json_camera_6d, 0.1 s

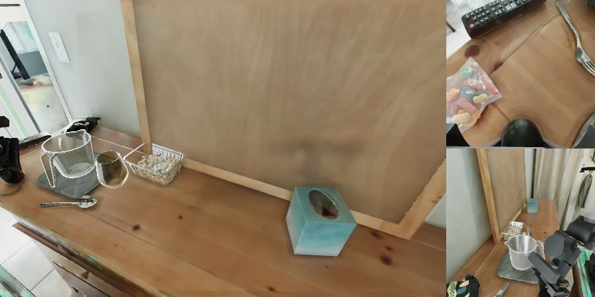R -697 82 707, -25 35 90, 93 -16 33, 47. Camera 531, 4 -82 -56
{"arm": {"position": [-0.697, 0.082, 0.707], "rotation": [-0.260, -0.923, 0.285, 0.931, -0.162, 0.326], "gripper": 0.047}}

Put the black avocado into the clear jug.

{"arm": {"position": [-0.686, 0.051, 0.689], "rotation": [-0.226, -0.926, 0.303, 0.947, -0.136, 0.290], "gripper": 0.042}}
